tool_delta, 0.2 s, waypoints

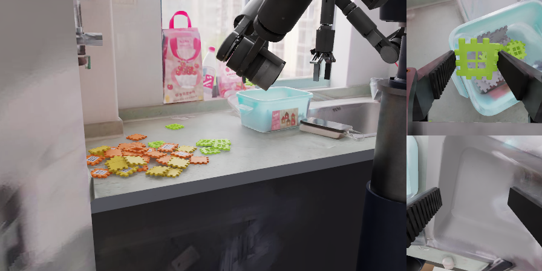R 460 272 1648, -2 100 -4, 70 4 71, 75. L 170 233 1456, 4 85 52, 99 -10 9, 53. Camera 409, 0 29 96, 100 0 0

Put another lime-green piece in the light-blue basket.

L490534568499499500485
